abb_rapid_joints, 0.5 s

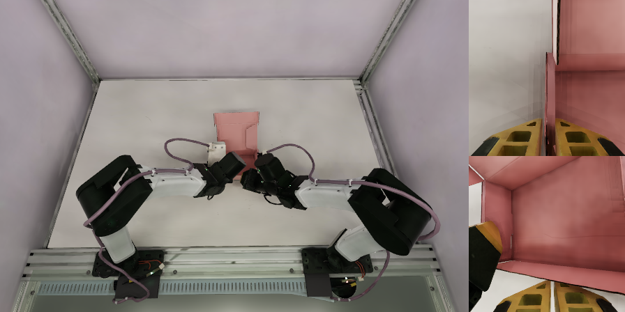R joints 44 88 31 13 -3 55, 256 -43 41, 47 53 -70, -1 -79 -61, 0. L joints -53 104 53 -10 -34 -45, 307 50 38, 69 2 -73, 1 -100 -1, 6. Camera -112 -3 852, 49 -1 -87, -1 -100 0
T_ROB_R: MoveAbsJ [44.1,88.0,30.7,12.6,-2.6,55.1], vmax, fine, tool0;
T_ROB_R: g_MoveTo 0.0;
T_ROB_L: MoveAbsJ [-53.1,103.7,53.0,-10.2,-34.2,-44.7], vmax, fine, tool0;
T_ROB_L: g_MoveTo 6.5;

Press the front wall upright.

T_ROB_R: MoveAbsJ [43.9,89.8,32.6,13.5,-2.3,54.2], vmax, fine, tool0;
T_ROB_L: MoveAbsJ [-53.1,103.7,53.0,-10.2,-34.3,-44.8], vmax, fine, tool0;
T_ROB_L: g_MoveTo 3.9;
